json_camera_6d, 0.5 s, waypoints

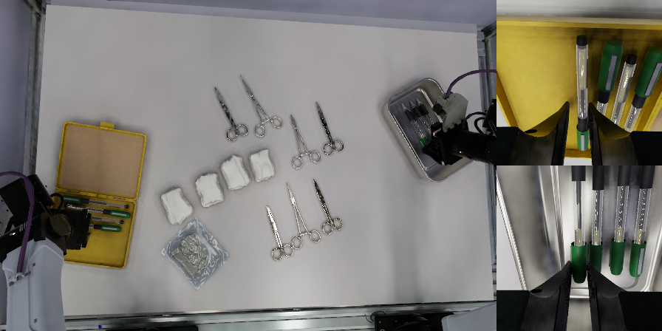R 450 -46 889, -32 -26 91, 86 -48 17, 15. L -360 137 782, -32 10 94, 12 -98 15, 18. Camera 850, 13 -10 -99
{"right": {"position": [0.450, -0.046, 0.889], "rotation": [-0.392, -0.838, -0.379, 0.862, -0.479, 0.167], "gripper": 0.015}, "left": {"position": [-0.360, 0.137, 0.782], "rotation": [-0.939, -0.161, -0.304, 0.120, -0.981, 0.150], "gripper": 0.018}}

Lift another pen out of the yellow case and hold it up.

{"right": {"position": [0.448, -0.041, 0.897], "rotation": [-0.392, -0.841, -0.374, 0.860, -0.479, 0.175], "gripper": 0.000}, "left": {"position": [-0.359, 0.139, 0.787], "rotation": [-0.942, -0.167, -0.291, 0.124, -0.979, 0.162], "gripper": 0.019}}
